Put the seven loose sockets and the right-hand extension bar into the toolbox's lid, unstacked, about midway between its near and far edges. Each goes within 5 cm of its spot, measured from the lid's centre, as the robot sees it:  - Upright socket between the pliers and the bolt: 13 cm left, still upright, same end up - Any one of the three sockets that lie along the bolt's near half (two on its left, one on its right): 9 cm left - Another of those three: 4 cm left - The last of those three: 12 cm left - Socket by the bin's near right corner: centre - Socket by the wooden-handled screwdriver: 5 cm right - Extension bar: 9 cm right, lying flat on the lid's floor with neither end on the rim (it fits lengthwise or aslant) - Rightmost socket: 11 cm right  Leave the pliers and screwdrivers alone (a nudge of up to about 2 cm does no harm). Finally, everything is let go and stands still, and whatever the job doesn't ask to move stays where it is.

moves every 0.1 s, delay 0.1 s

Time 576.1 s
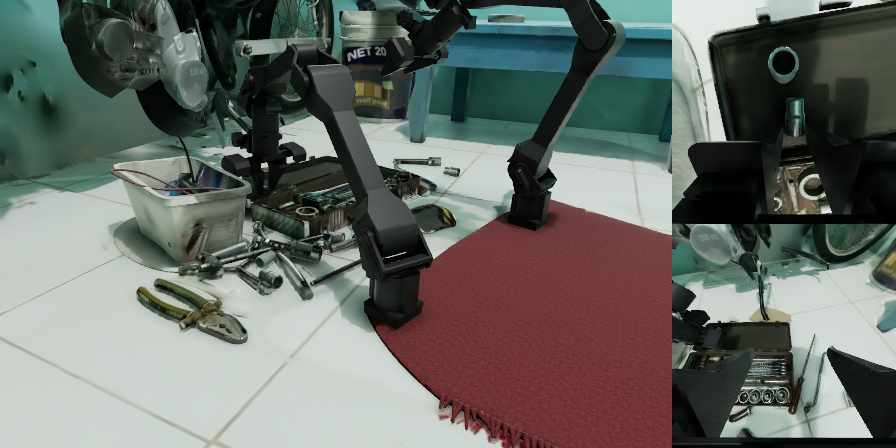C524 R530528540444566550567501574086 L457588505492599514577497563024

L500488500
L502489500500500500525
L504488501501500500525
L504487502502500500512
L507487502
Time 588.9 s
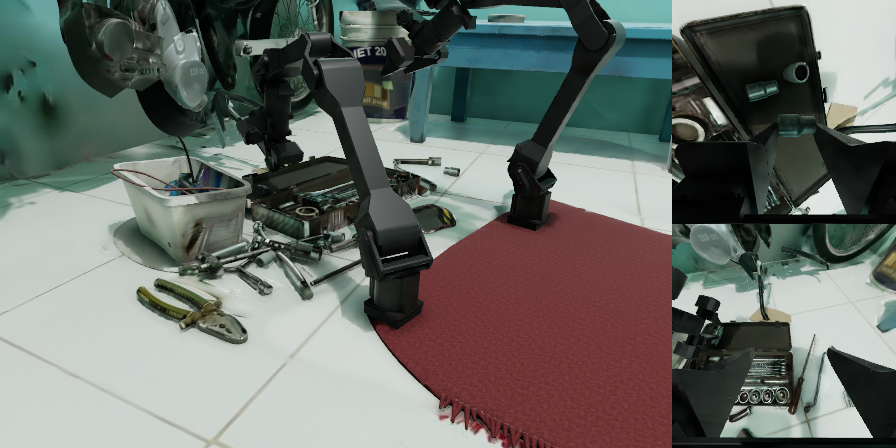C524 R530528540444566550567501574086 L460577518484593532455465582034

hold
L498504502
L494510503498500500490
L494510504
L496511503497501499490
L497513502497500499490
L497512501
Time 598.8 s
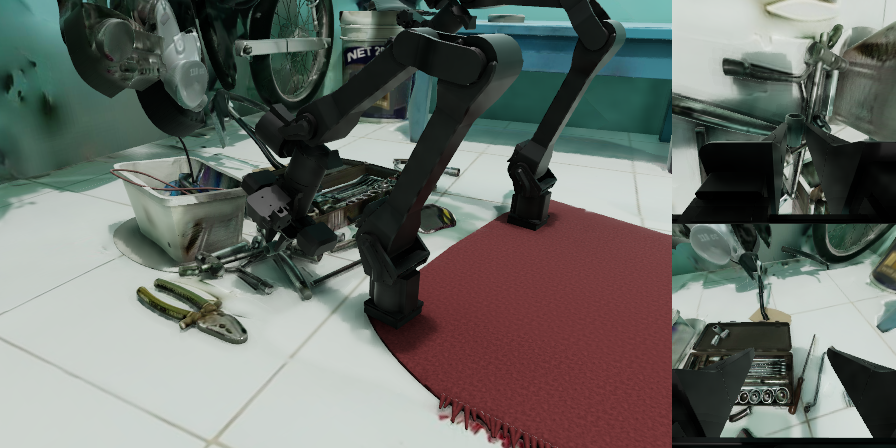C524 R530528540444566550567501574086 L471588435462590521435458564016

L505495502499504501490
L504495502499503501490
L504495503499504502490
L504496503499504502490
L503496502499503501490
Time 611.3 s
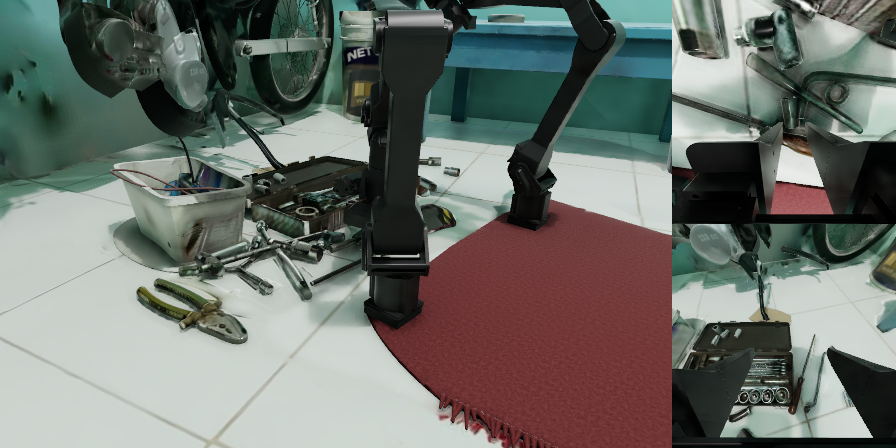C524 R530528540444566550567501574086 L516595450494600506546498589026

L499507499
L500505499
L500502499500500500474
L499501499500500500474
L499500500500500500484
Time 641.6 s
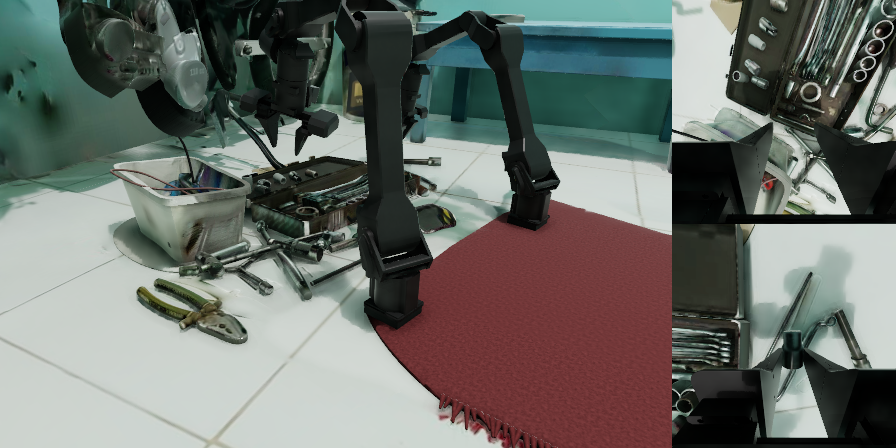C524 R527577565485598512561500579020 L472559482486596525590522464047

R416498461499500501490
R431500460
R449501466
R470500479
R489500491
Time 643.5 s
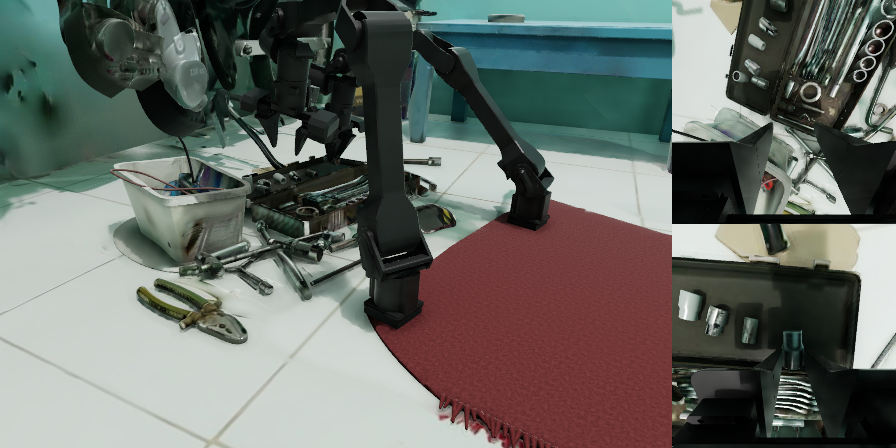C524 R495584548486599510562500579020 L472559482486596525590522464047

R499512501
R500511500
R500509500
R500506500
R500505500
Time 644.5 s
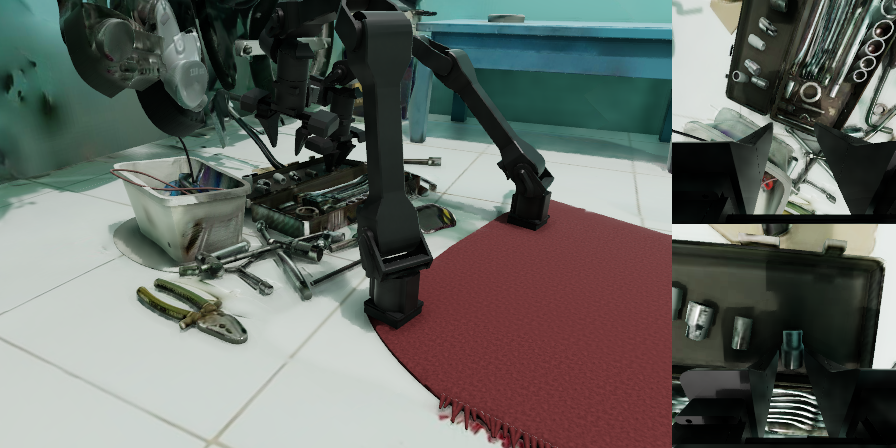C524 R494590548486599510561500579029 L472559482486596525590522464047

hold
hold
R500494500
R500488500
R501485500
R500488500
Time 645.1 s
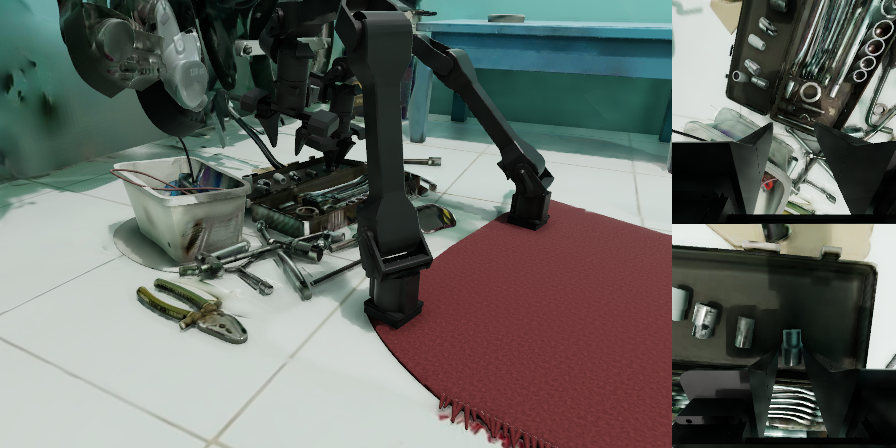C524 R494586548486599510561500579029 L472559482486596525590522464047

R500490500501497500510
R500488500502493500510
R501487500502491500500
R500487500502491500500
R500492500501494500500
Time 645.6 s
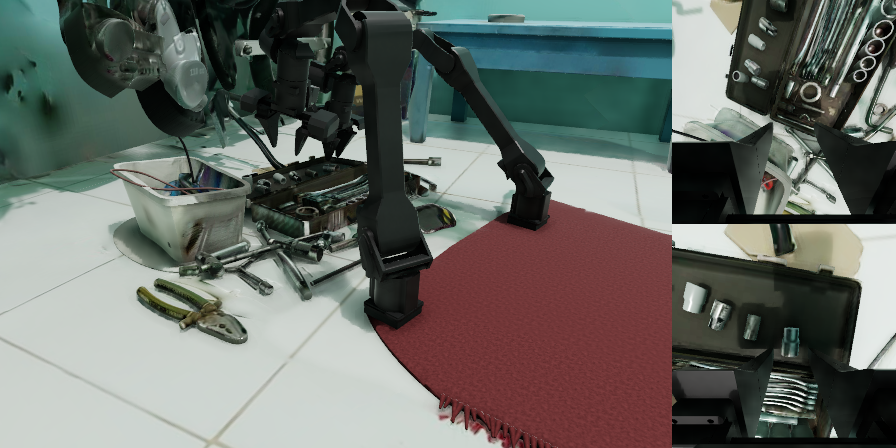C524 R495580548485598511553499585040 L472559482486596525590522464047

R500497500
hold
hold
R502500504
R510501512500499499500
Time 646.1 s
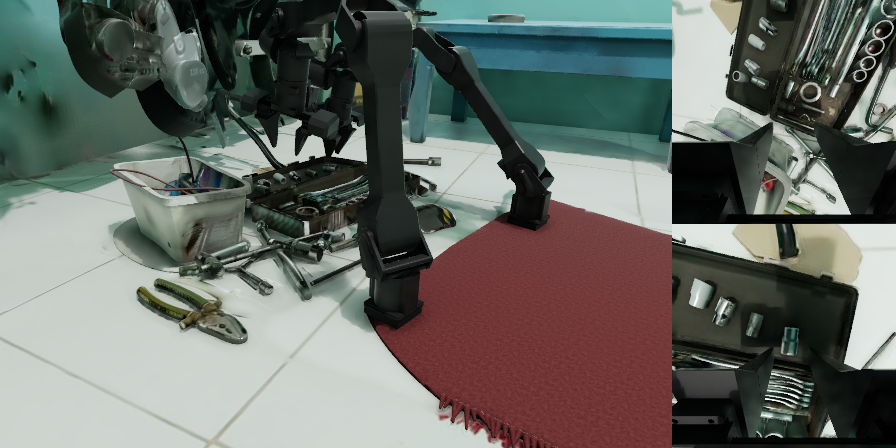C524 R495579548485598511551498586040 L472559482486596525590522464047

R522501524501498498500
R534502533500496497500
R545501540500495497500
R553501543500494497500
R561502544500494497500
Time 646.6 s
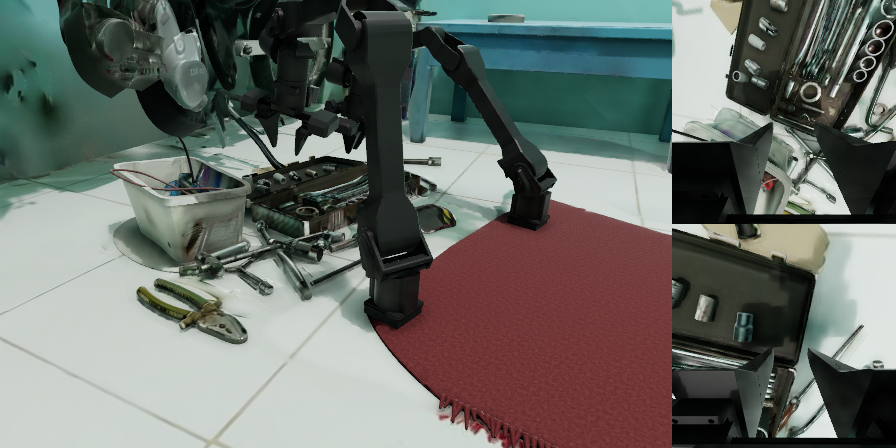C524 R513580565488599510545496589040 L472559482486596525590522464047

R568502542499494497500
R571501538499493498500
R572502532499493498500
R571502526499493498500
R566502519498494499500
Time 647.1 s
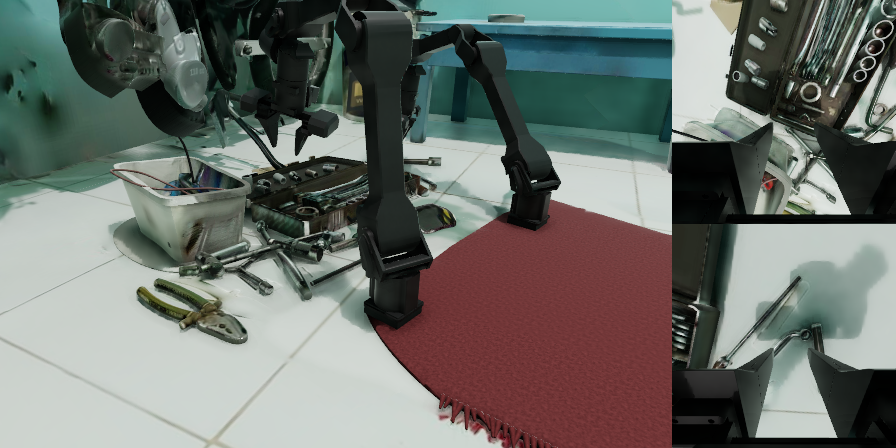C524 R548581584491599507535497594040 L472559482486596525590522464047

R558501513498494500500
R548500508499495500500
R536500505500496500500
R521500502
R508501500
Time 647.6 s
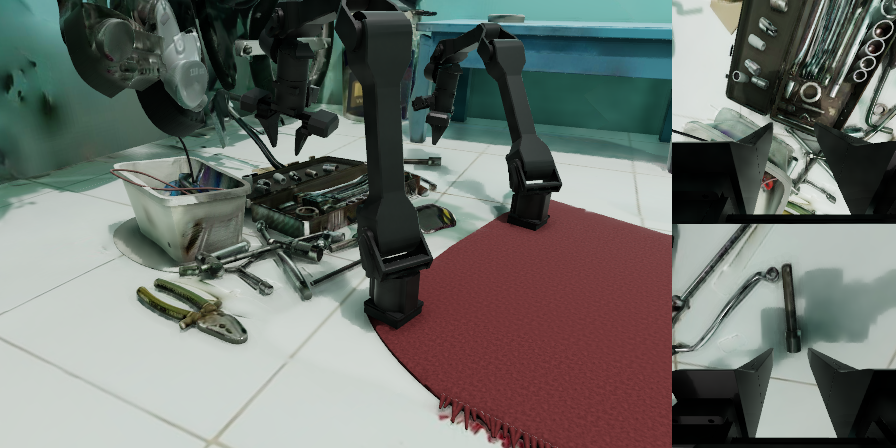C524 R570581588490599504528499596040 L472559482486596525590522464047

hold
hold
hold
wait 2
R500505502500499500500
R499511503500497499500
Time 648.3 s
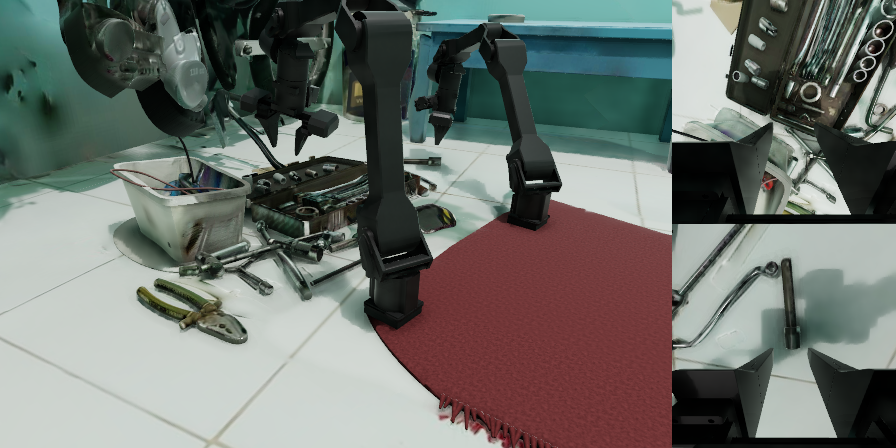C524 R570582588490599504528499596040 L472559482486596525590522464047

R499514504500497499500
R499515504500496499500
R499515503500497500500
R499514503501496500500
R499514502500497500500
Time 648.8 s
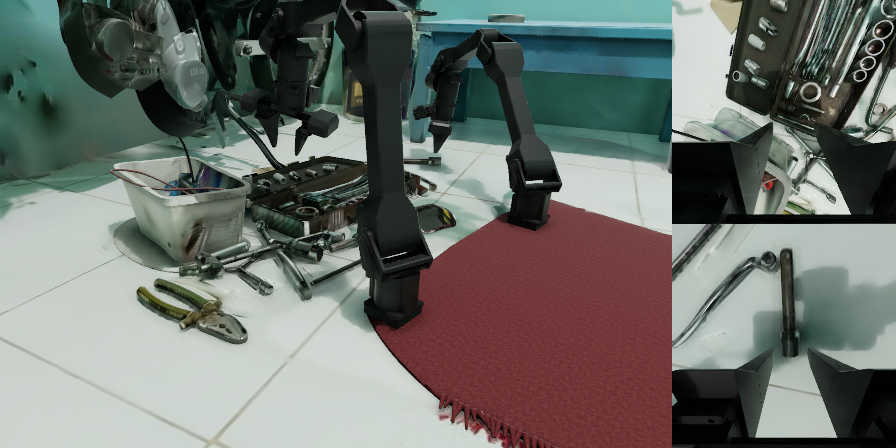C524 R570589590490599504522498597040 L472559482486596525590522464047

R499515501500497499500
R498515501
R498515501
R499510500
R499507500
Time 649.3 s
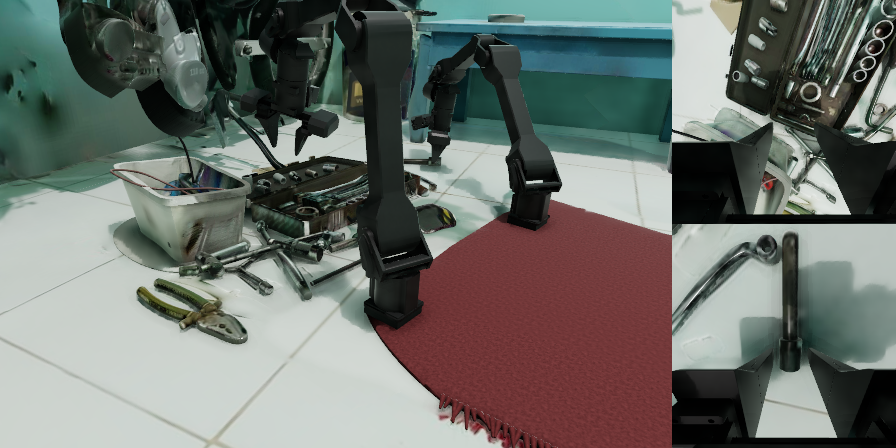C524 R569596590491600504519498598040 L472559482486596525590522464047

R499507501
R499507500
R499505500
R500502500500500500460
R500501501500500500460
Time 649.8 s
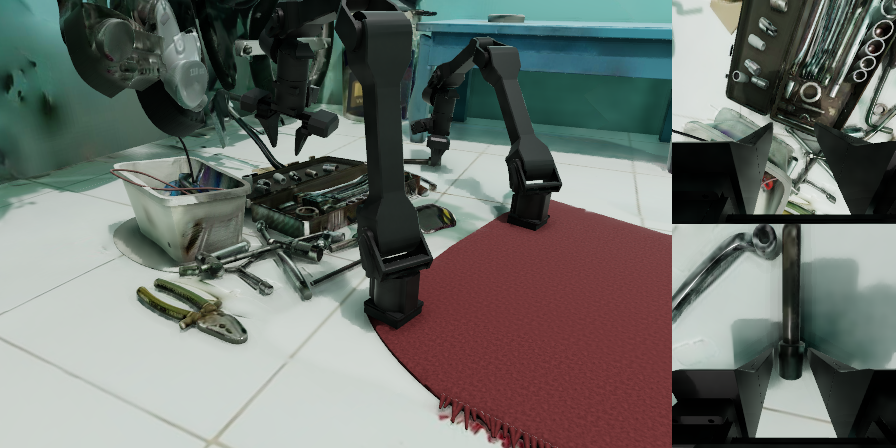C524 R569598590491600504519498598025 L472559482486596525590522464047

R500500500500500500475
R499500500500500500477
R500501500500500500477
R500500500500500500477
R501494500
R501488500
R501484500
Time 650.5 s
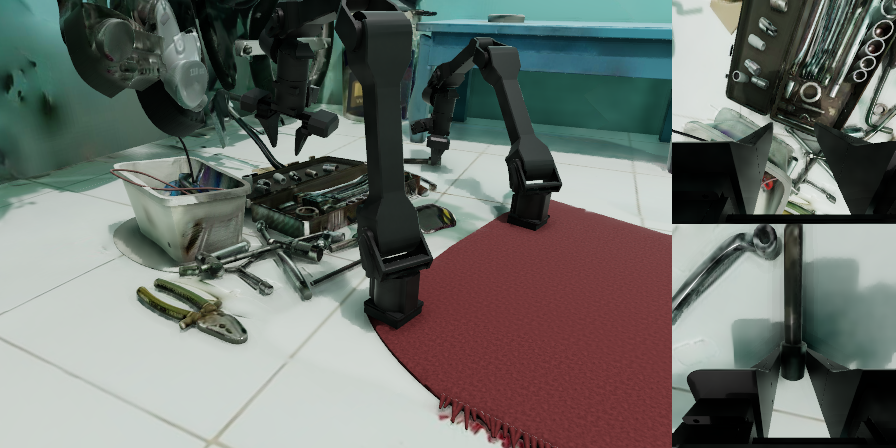C524 R569597590491600503519499598023 L472559482486596525590522464047

R501488500
R502487500
R501486500
R502484500
R502484500
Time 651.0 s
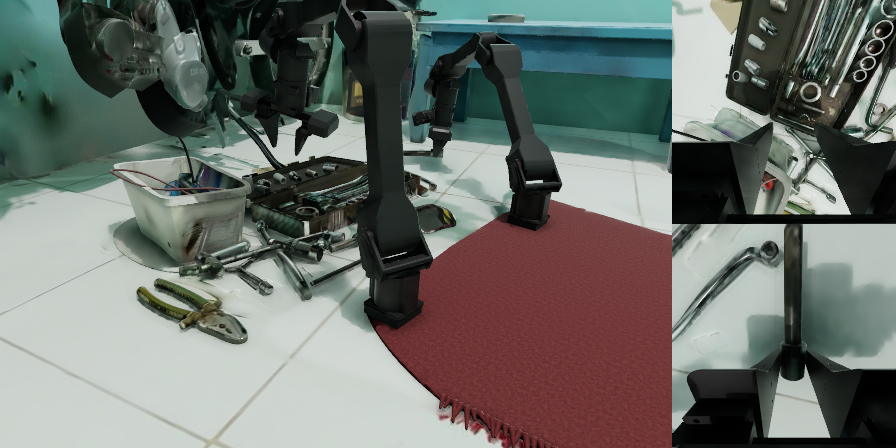C524 R570590590491600503520499598023 L472559482486596525590522464047

R502484500
R501484500
R500489500
R500495501
hold
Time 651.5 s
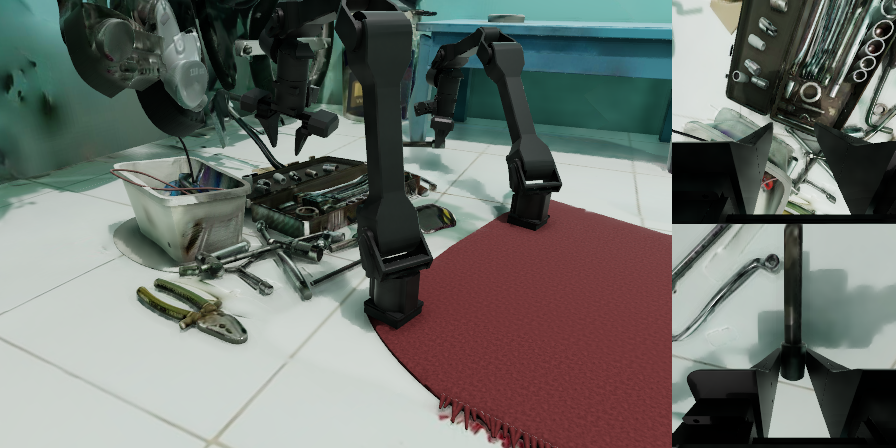C524 R570585590491600503520499598023 L472559482486596525590522464047

hold
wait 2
R491499500501496500490
R467498501505488500490
R434498499509477500490
R405497492512468500490
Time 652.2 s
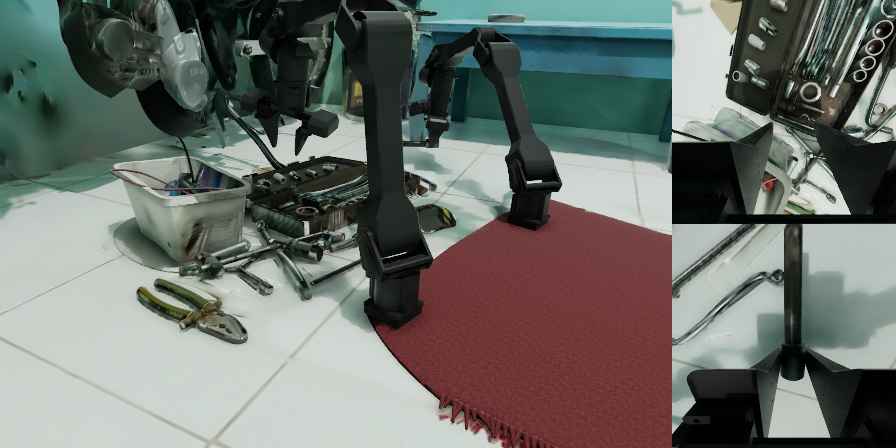C524 R558584590490599508504492600023 L472559482486596525590522464047

R388493481515462500490
R382492467516460501490
R384490455515461502490
R398490450514465503490
R422492453511473503490
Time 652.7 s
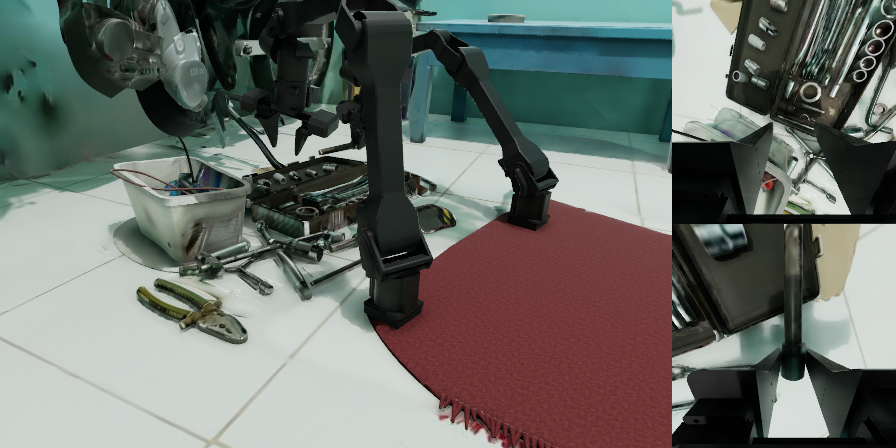C524 R501581571476595521443469576023 L472559482486596525590522464047

R453495468507483502490
R482498487502494500490
R497499499
R501499502
hold
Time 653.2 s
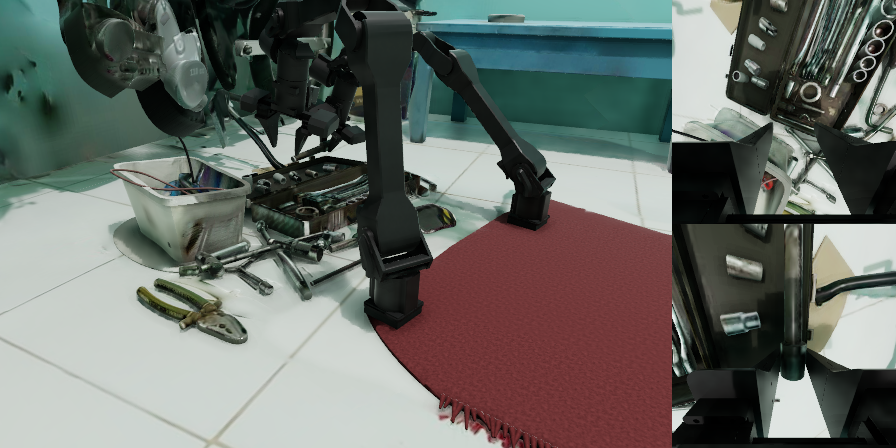C524 R490579564472593523433464565023 L472559482486596525590522464047

hold
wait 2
R500506501498499500490
R499512500496498501490
R500511500497498500490
R500512499496498500490
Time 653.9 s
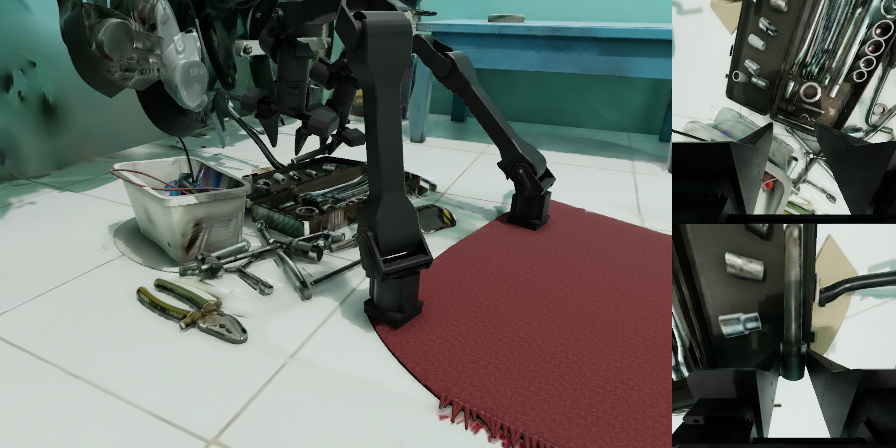C524 R490583564472594519433466566023 L472559482486596525590522464047

R499513500495498500490
R499511499496498500490
R500509500
R500510499
R500510500
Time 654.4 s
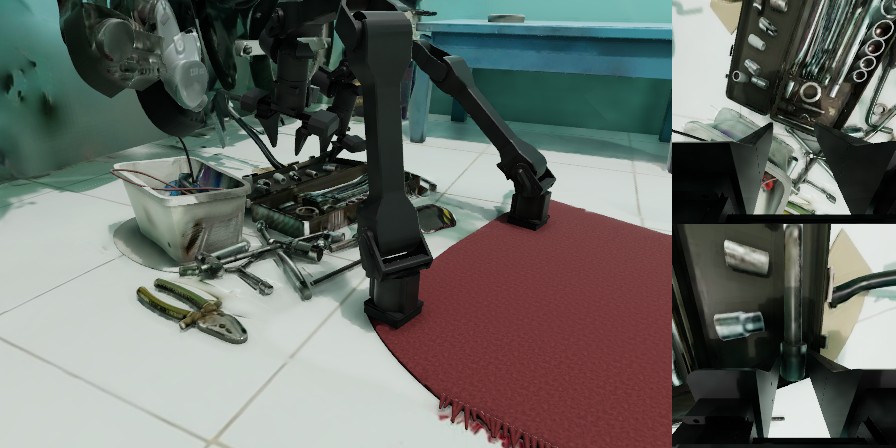C524 R490588564471595515431469566023 L472559482486596525590522464047

R500509500
R499506500
R499504500
R500502500500500500514
R500501501500500500510
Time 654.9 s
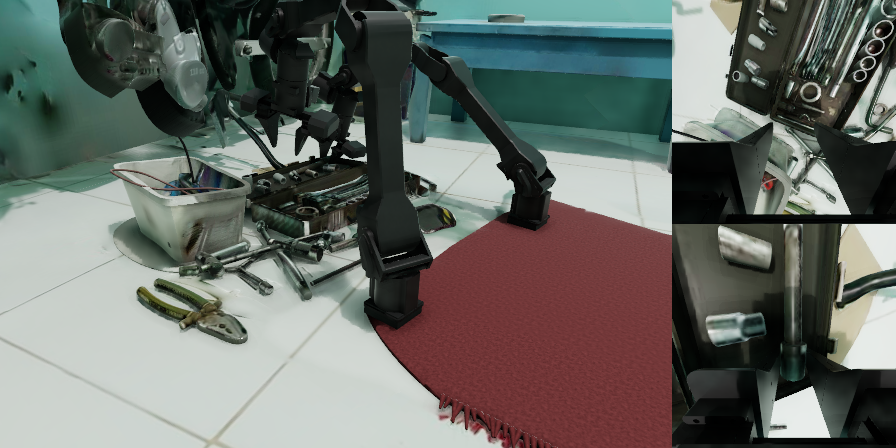C524 R490591564471595515431469566023 L472559482486596525590522464047

R500501500500500500510
hold
R501502499
hold
hold
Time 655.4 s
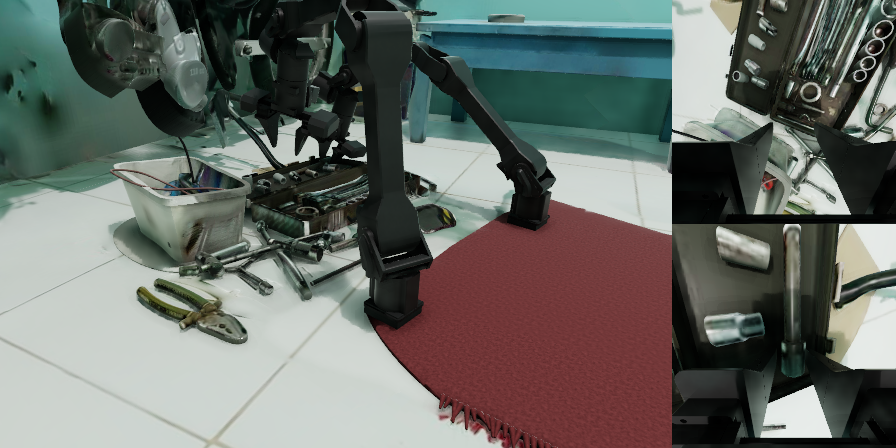C524 R490590564471594515431468566033 L472559482486596525590522464047

R500495500
R501489500
R501485499
R500487500
R500487500501500501511
R501486499502501501511
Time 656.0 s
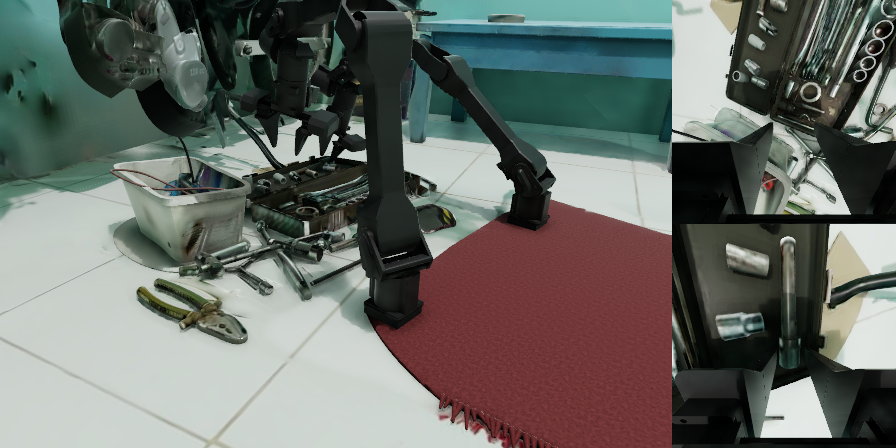C524 R490585564471595515431469566038 L472559482486596525590522464047

R501487499502501500506
R501486498503501500500
R502485498
R502486498502501501500
R502487498503501501500
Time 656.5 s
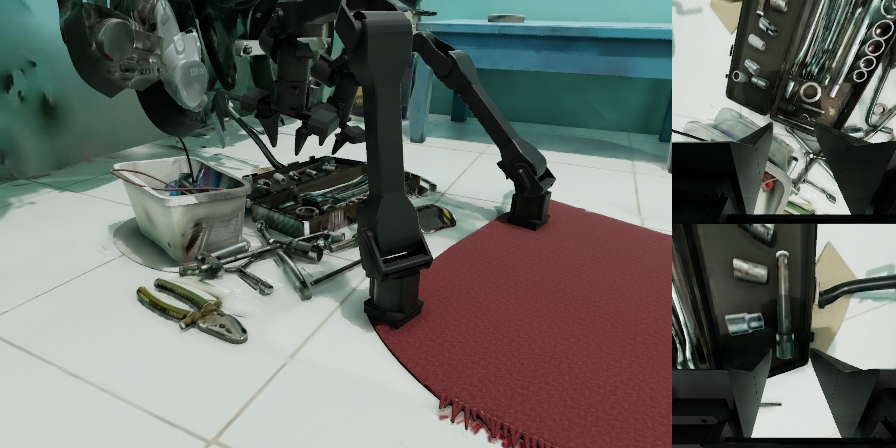C524 R491579563471594518432466565045 L472559482486596525590522464047

R503487497503501500500
R503487498
R503487497502500501500
R504486497503501501500
R503487497503501501500
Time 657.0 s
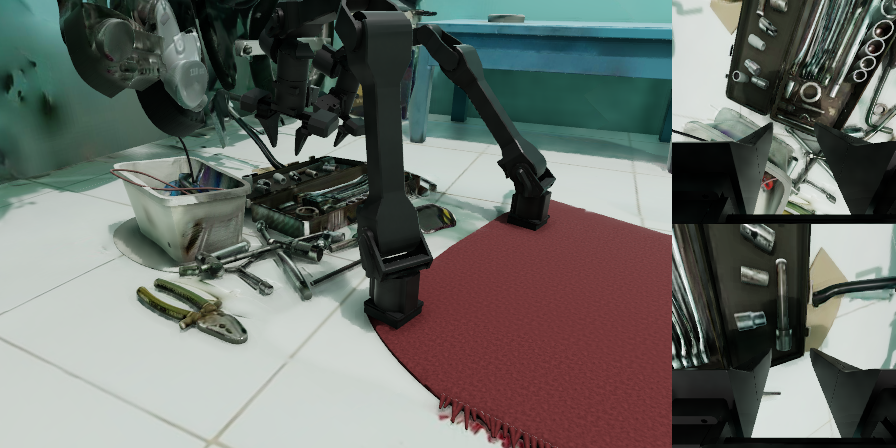C524 R492572562470593523433463564045 L472559482486596525590522464047

R501493498
R500498499
hold
hold
hold
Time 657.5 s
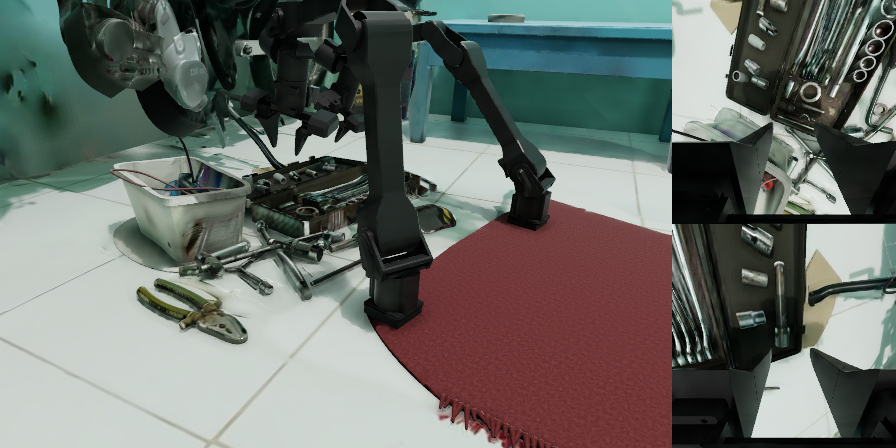C524 R493571561470592524434462564045 L472559482486596525590522464047

hold
hold
hold
hold
hold
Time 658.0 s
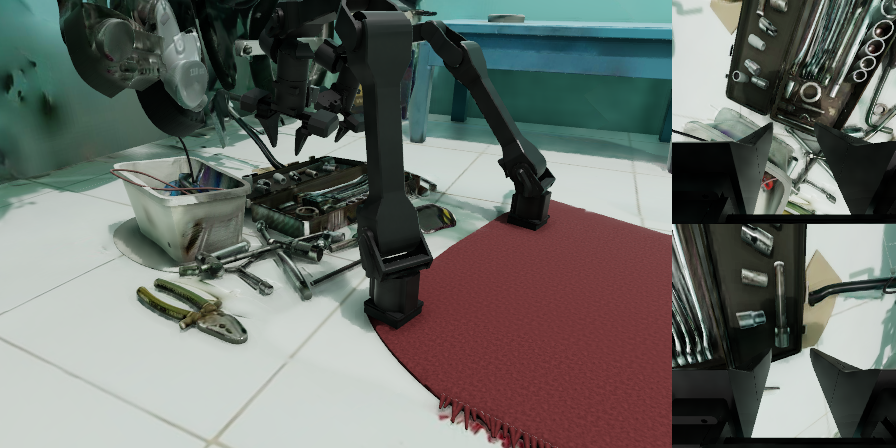C524 R493571561470592524434461564045 L472559482486596525590522464047

hold
hold
hold
hold
hold
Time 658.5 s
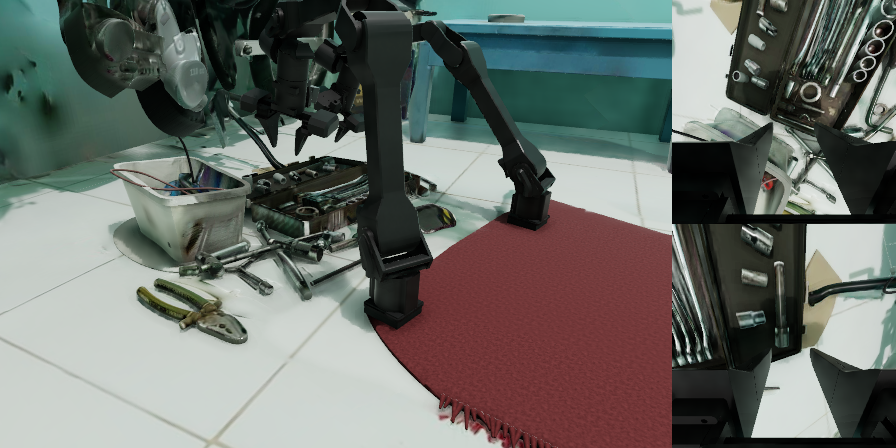C524 R493571561470592524434461564045 L472559482486596525590522464047

done
